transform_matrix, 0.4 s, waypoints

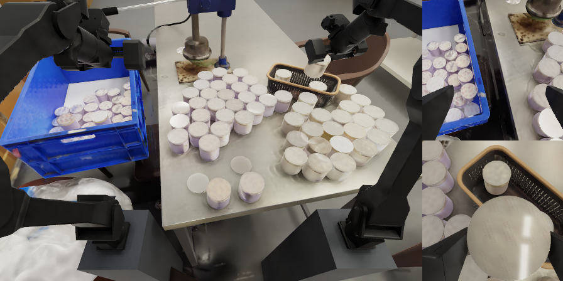R 488 -300 197, 51 17 -84, 27 -96 -2, 63. L 353 301 270, 75 1 -67, 1 -100 -1, 86. Camera -139 55 552, 63 0 -77, 0 -100 -1
right matrix: 0.814 0.272 0.513 0.488 0.217 -0.962 0.165 -0.300 0.538 -0.023 -0.842 0.197; gripper: 0.063
left matrix: 0.666 0.007 0.746 0.353 -0.001 -1.000 0.010 0.301 0.746 -0.007 -0.666 0.270; gripper: 0.086

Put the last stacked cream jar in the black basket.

right matrix: 0.798 0.280 0.534 0.585 0.211 -0.959 0.187 -0.319 0.565 -0.037 -0.824 0.138; gripper: 0.058
left matrix: 0.665 0.007 0.747 0.353 0.000 -1.000 0.008 0.301 0.747 -0.005 -0.665 0.270
